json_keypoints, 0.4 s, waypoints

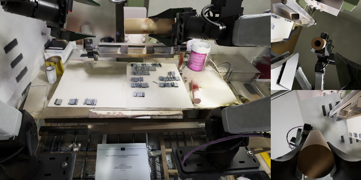R 283 -93 355, 71 67 -20, -24 -4 -97, 44. L 289 83 366, 53 -75 -39, 40 -19 90, 78. Camera -252 25 544, 78 -11 -61, -10 -99 5
{"right": {"points": [197.2, -173.1, 379.1, 290.3, -91.3, 385.7, 275.2, -94.0, 323.8]}, "left": {"points": [226.0, 173.9, 413.0, 308.5, 73.9, 409.9, 269.8, 92.6, 322.0]}}

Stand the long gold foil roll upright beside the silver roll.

{"right": {"points": [180.9, -153.7, 381.5, 269.4, -72.1, 381.6, 266.2, -71.1, 361.9]}, "left": {"points": [216.9, 158.5, 416.3, 297.8, 57.4, 423.7, 260.4, 68.5, 333.7]}}
